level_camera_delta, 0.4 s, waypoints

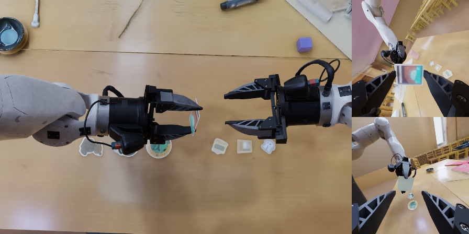R 106 661 164, -99 16 -1, 5 34 94, 62. L 29 668 154, 98 21 -1, -19 85 -49, 60. Camera 858, 0 97 23, 100 0 0

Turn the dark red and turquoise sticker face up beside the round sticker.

R532511510501501460501 L499525492471489541489
